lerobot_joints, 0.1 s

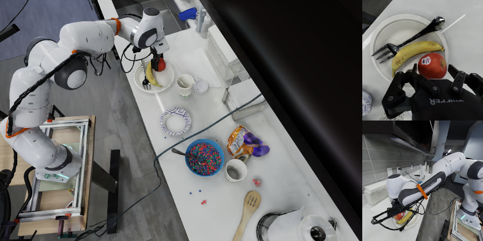R joints 46 35 0 -90 -2 125 66, 483 503 39, -1 -2 -100, 34 94 -2, 89. Camera 553 -354 1067, 2 44 -90, 100 -7 -1
{"j1.pos": 46.3, "j2.pos": 35.4, "j3.pos": -0.1, "j4.pos": -89.6, "j5.pos": -1.5, "j6.pos": 124.7, "j7.pos": 66.3, "grip.pos": 100}

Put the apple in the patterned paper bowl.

{"j1.pos": 46.0, "j2.pos": 34.6, "j3.pos": 0.0, "j4.pos": -91.6, "j5.pos": -1.3, "j6.pos": 127.1, "j7.pos": 65.6, "grip.pos": 55}
